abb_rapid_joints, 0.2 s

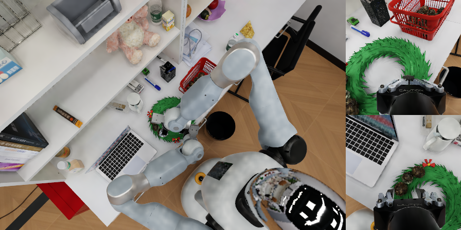R joints -126 -79 68 111 154 -16 29, 423 -9 120, 23 13 -97, 54 -84 1, 56. L joints -2 -72 83 -113 -95 21 -59, 360 -135 39, 47 -40 -79, -78 -61 -15, 0. Camera 223 118 1227, 18 -20 -96, -73 -68 0
T_ROB_R: MoveAbsJ [-125.9,-79.2,68.3,110.8,153.9,-15.7,28.8], vmax, fine, tool0;
T_ROB_R: g_MoveTo 56.0;
T_ROB_L: MoveAbsJ [-1.8,-72.1,83.1,-113.0,-95.1,21.3,-58.7], vmax, fine, tool0;
T_ROB_L: g_MoveTo 0.0;

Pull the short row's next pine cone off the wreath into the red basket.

T_ROB_R: MoveAbsJ [-131.0,-78.9,71.3,109.2,154.7,-14.0,33.4], vmax, fine, tool0;
T_ROB_R: g_MoveTo 56.9;
T_ROB_L: MoveAbsJ [-2.0,-72.1,83.0,-112.8,-95.1,21.4,-58.5], vmax, fine, tool0;
